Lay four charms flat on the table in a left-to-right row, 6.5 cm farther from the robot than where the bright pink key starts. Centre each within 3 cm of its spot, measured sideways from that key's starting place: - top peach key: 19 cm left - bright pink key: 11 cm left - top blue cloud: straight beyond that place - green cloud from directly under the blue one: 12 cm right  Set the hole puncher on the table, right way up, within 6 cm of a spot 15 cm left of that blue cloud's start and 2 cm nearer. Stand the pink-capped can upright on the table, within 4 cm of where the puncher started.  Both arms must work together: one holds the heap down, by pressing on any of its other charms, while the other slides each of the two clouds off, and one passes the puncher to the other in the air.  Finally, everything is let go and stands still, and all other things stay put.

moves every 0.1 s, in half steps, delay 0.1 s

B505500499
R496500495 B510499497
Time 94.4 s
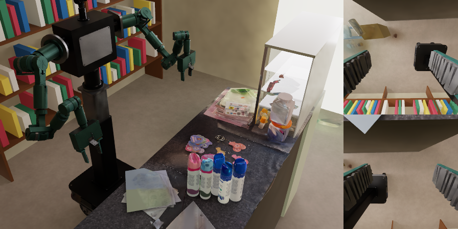C534 R401783579517597485441498419080e342760598 L524778775501600500440501420080e502758809 E500541

R495502496 B514498496
B518498495
B519497494
B519497494
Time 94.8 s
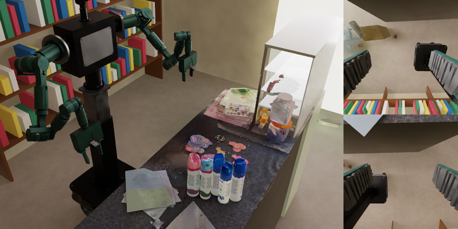C534 R402783577517597485441498419080e343760596 L527778772501600500440501420080e505758807 E500541

B519496494
B519496494
B519496494
B519497494
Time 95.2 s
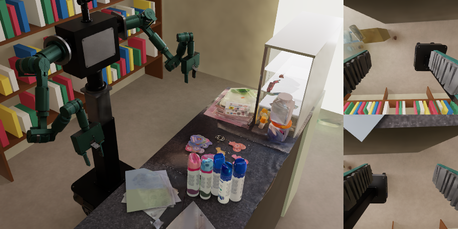C534 R404783573517597485440498420080e345760593 L531778767501600500439501421080e509758802 E500541

B519497494
B519497494
B519497494
B519497494
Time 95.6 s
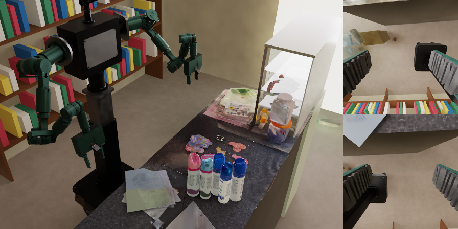C534 R405783570516597485439498421080e347760590 L534778762501600500438501422080e513758797 E500541

B518497494
B518496494
B518496494
B519496494
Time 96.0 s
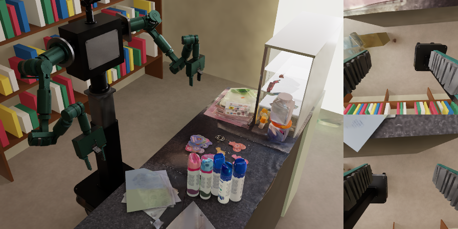C534 R407783566516597485438498421080e349760587 L538778757501600500437501422080e518758792 E500541

B519497494
B519497494
B519497494
B519497494
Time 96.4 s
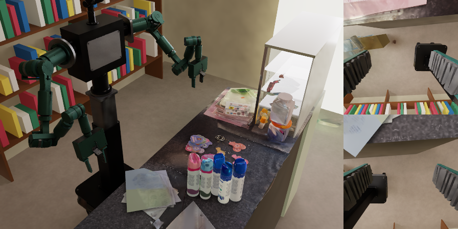C534 R408783562516597484437498422080e350760584 L542778751501600500436501423080e522758787 E500541

B519496495
B519496494
B519496494
B519497494
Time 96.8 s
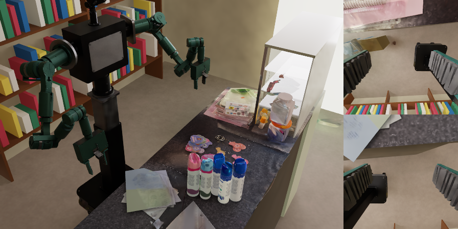C534 R410783558516597484436498423080e352760581 L545778746501600500435501424080e525758782 E500541

B519497494
B519497494
B519497494
B519497494
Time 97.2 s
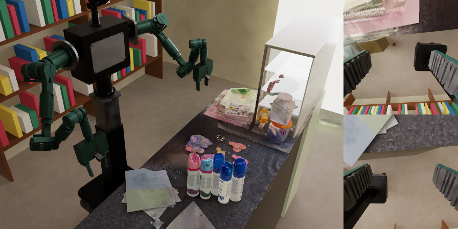C534 R411783555516597484436498424080e354760578 L549778741501600500435501424080e529758777 E500541

B519497495
B519497494
B519496494
B519496494
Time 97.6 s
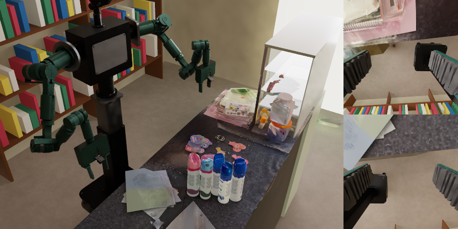C534 R413783551515597484435498424080e355760575 L552778736501600500434501425080e533758772 E500541

B519496494
B519497494
B519497494
B519497494
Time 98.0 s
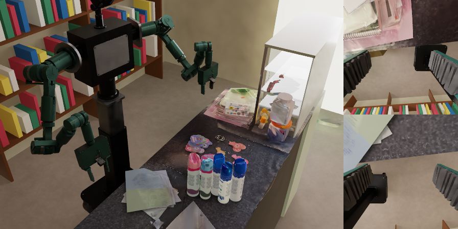C534 R414783547515597484434498425080e357760571 L556778730501600500433501426080e537758766 E500541

B519497494
B519497494
B519497494
B519496494
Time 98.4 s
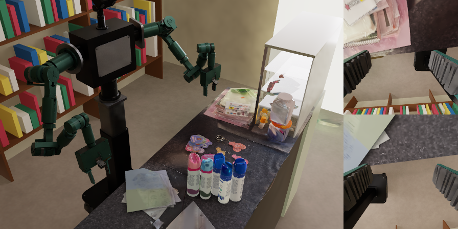C534 R415783543515597484433498426080e359760568 L559778725501600500432501427080e541758761 E500541

B519496494
B519496494
B518497494
B518497495
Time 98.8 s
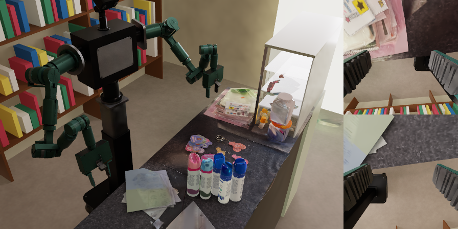C534 R416783539515597483432498427080e360760565 L562778719501600500431501427080e544758756 E500541

B518497495
B519497494
B519497494
B519497494
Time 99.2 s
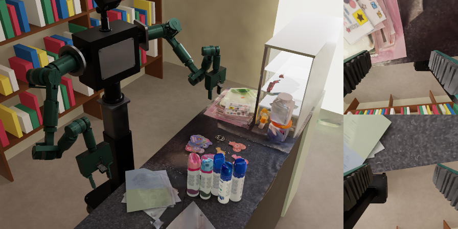C534 R418783535515597483431498427080e362760562 L565778714501600500430501428080e548758751 E500541

B519497494
B519496494
B519496494
B519496494
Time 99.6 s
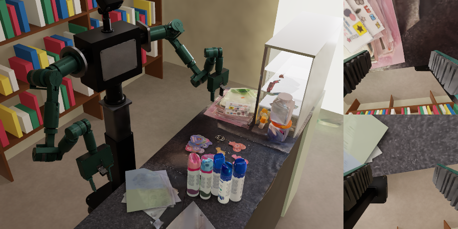C534 R419783531515597483431498428080e363760559 L569778708501600500430501429080e552758745 E500541

B519497494
B519497494
B519497494
B519497494
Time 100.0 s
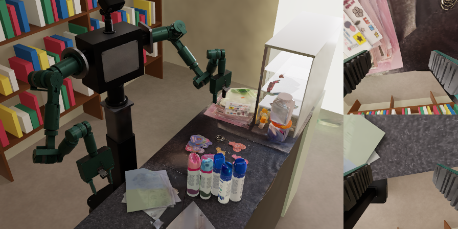C534 R420783528514597483430498429080e364760555 L572778702501600500429501430080e555758740 E500541

B519497494
B519497494
B519497495
B519497494
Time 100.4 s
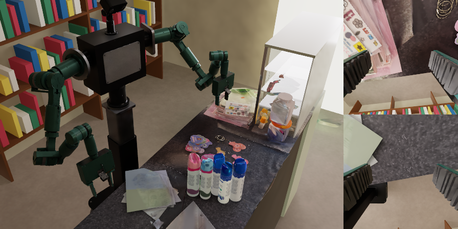C534 R421783524514597483429498430080e366760552 L575778697501600500428501431080e559758734 E500541

B519496494
B519496494
B519496494
B519497494
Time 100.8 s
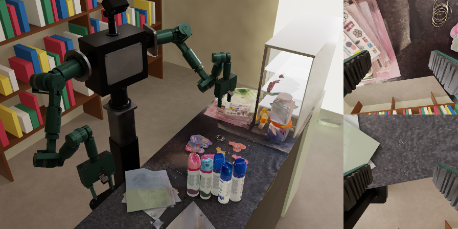C534 R422783520514597483428498430080e367760549 L578778691501600500427501431080e562758729 E500541

B519497494
B519497494
B519497494
B519497494
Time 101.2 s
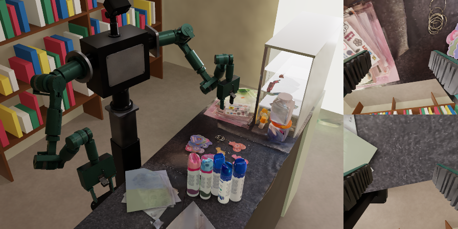C534 R423783516514597482427498431080e368760545 L580778685501600500427501432080e565758723 E500541

B514497496
B509498498
hold
hold
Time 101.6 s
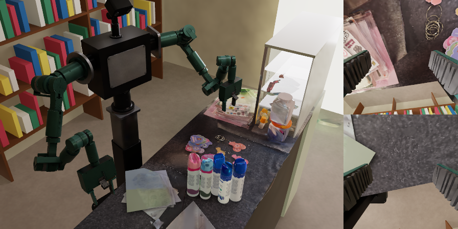C534 R424783513514597482427498432080e369760543 L582778681501600500426501433080e567758719 E500541

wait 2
L501504496500498497500e499502501
L506516484498490493500e497504506
L514530472498480487500e492508512
L521542462496474480500e488510516
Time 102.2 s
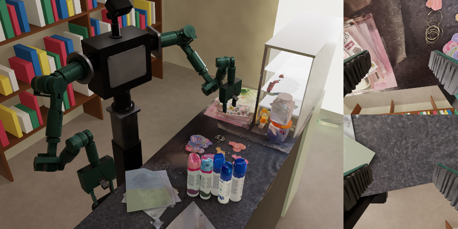C534 R424783513514597482427498432080e369760543 L584780679505600499430503429080e567758720 E500541

L526552454495472473500e485514522
L530560446491472468500e483514525
L529562442487476464500e480516528
L524560438481482461500e477518531
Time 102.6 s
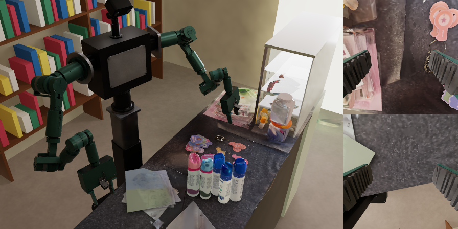C534 R424783513514597482427498432080e369760543 L590791668527596496448511415080e564761725 E500541

L515554436477488463500e476516532
L501548433474498466500e477516531
L484542434475506471500e477514528
L470538440478510477500e480512525
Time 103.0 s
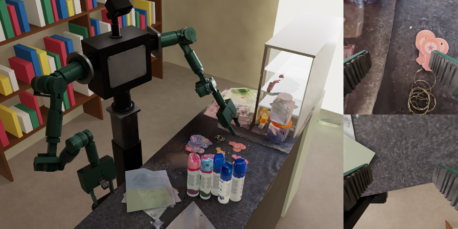C534 R424783513514597482427498432080e369760543 L592801654551584482457507410080e559764731 E500541

L465530449481512482500e482510519
L467522462484510488500e488506516
L478514477490506493500e493504510
L491506492e497502503
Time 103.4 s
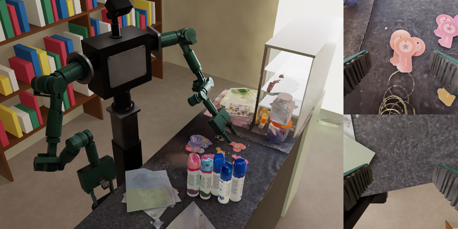C534 R424783513514597482427498432080e369760543 L585807644558575467451500413080e556766734 E500541

hold
hold
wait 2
L501506499500502500495
L501510499500502500495
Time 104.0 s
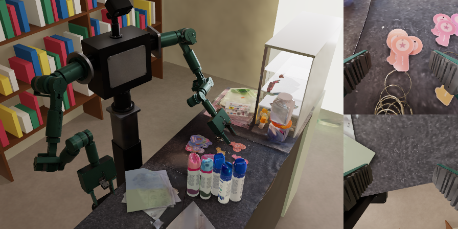C534 R424783513514597482427498432080e369760543 L584808643558574466450499413079e556766735 E500541

L500510500500500500492
L500508500500500500492
L501508499500500500492
L501508499500500500492
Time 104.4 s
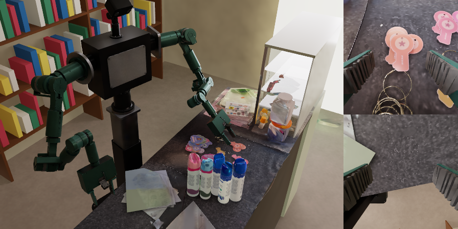C534 R424783513514597482427498432080e369760543 L585809643558574466450499413069e556766736 E500541

L499508499500500500492
L500508500500500500492
L500506500500500500492
L500506500500500500492
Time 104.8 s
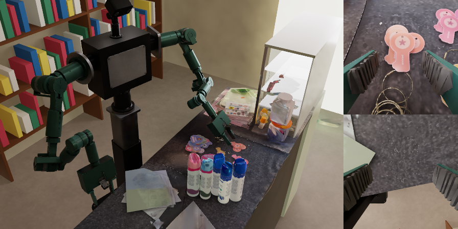C534 R424783513514597482427498432080e369760543 L585811643558574466450499413058e556766736 E500541

L500506500500500500492
L500506500501500501492
L500504500500500500494
hold
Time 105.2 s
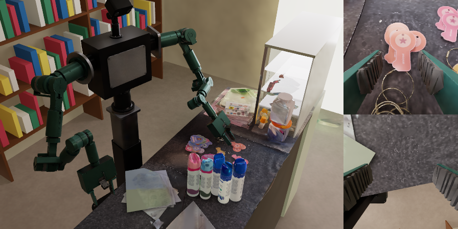C534 R424783513514597482427498432080e369760543 L585812643558574466450500413047e556766736 E500541

L500504500
L501506499
L500506500
L500504500
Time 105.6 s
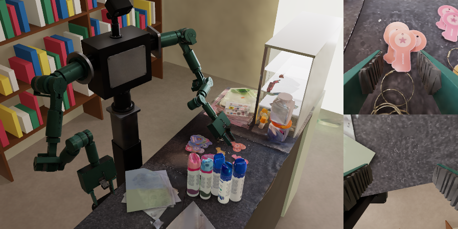C534 R424783513514597482427498432080e369760543 L585813643558574466450499413045e555766736 E500541

L500504500
L500506500
L500506500
hold
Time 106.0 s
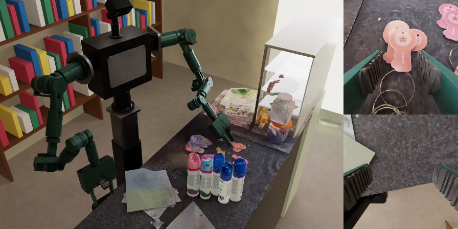C534 R424783513514597482427498432080e369760543 L585814643558574466450499413045e555766736 E500541

hold
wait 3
L499500499500500500495
L499500499500500500495
L500500500500500500492
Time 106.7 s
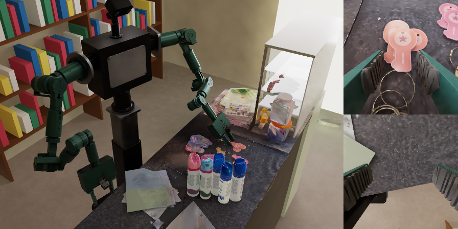C534 R424783513514597482427498432080e369760543 L585814643558574466450500413042e555766736 E500541

L500500500500500500492
L500500500500500500492
L500500500500500500492
L500500500500500500492
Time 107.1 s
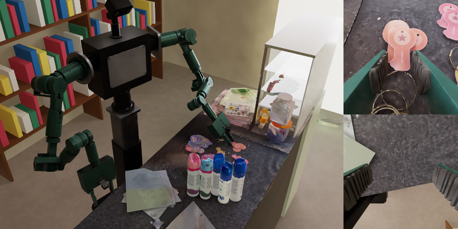C534 R424783513514597482427498432080e369760543 L585814643558574466450500413032e555766736 E500541

L500500500500500500492
L500500500500500500495
L500500500500502500495
L500494500500500500506
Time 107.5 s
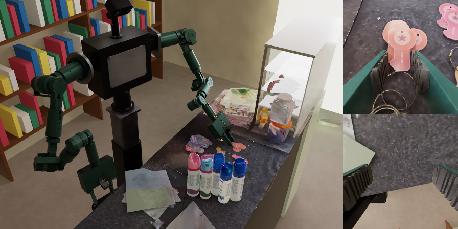C534 R424783513514597482427498432080e369760543 L585814643558574466450500413031e555766736 E500541

L499486499
L501476501
L501472499
L501472499
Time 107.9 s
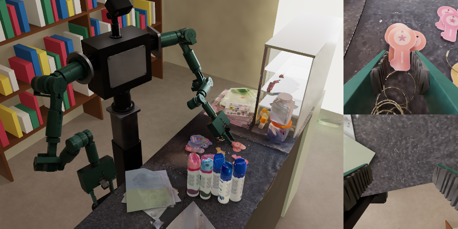C534 R424783513514597482427498432080e369760543 L585811643558574466450500413031e555766736 E500541

L500472500
L500476500
L500488500
L501496499
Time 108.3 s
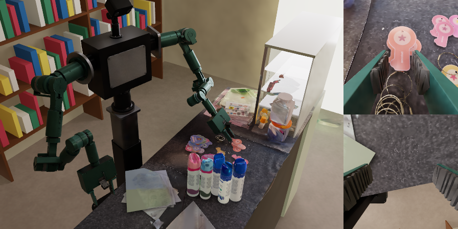C534 R424783513514597482427498432080e369760543 L584806643558574466450500413031e556766735 E500541

hold
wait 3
L503500500503502500500e501500499
L511498497e500500497
L522496493504504501500e501500496
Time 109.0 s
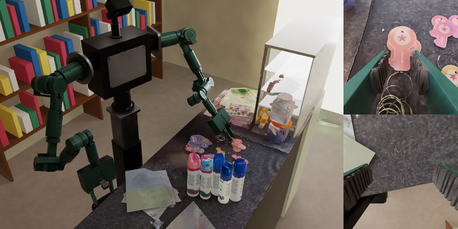C534 R424783513514597482427498432080e369760543 L585806643558574466450500414031e556766734 E500541

L531496490507508501500e500500494
L539496487507508501500e498502490
L546496488506510503500e497502489
L552496488507512504500e497502489
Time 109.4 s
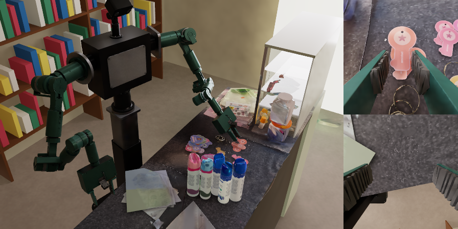C534 R424783513514597482427498432080e369760543 L593804641556576467445504417031e556766733 E500541

L553498489509512505500e496502483
L555498488506514505500e495502482
L555500490504516504500e494504483
L553502492503516506500e494504483
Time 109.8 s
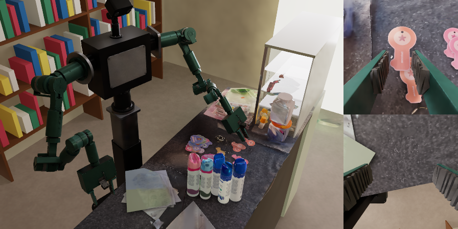C534 R424783513514597482427498432080e369760543 L604804639550579466436507423031e555766730 E500541

L551506492502516507500e495502482
L546506494500518506500e495502482
L542508495497518506500e492504482
L537510496496516504500e492504482
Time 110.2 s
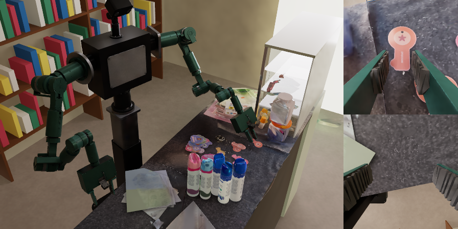C534 R424783513514597482427498432080e369760543 L615805638542582461426506433031e554767726 E500541

L531510496496514504500e494502483
L525508496496512504500e495502485
L522508496494512503500e495502487
L517508496496510502500e495502490
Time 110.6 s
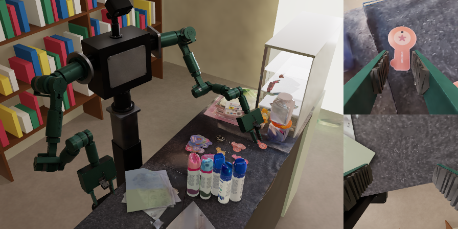C534 R424783513514597482427498432080e369760543 L622807637536582455420502441031e553767723 E500541

L510506498496506502500e495502493
L506504497e496502496
Le499500499
hold
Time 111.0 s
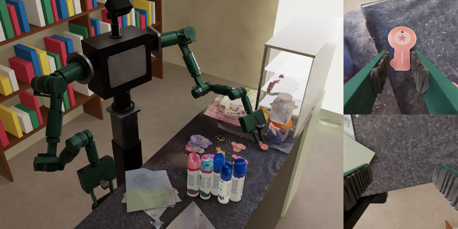C534 R424783513514597482427498432080e369760543 L624808637533581452417500444031e552767722 E500541

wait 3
L499512499
L499522499
L500526500
L500524500
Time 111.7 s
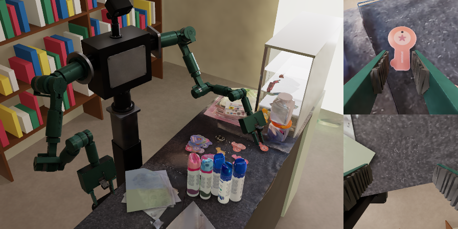C534 R424783513514597482427498432080e369760543 L624810636533581451417500444030e552767722 E500541

L500514500
L500508500
L500508500
L499506499500500500515
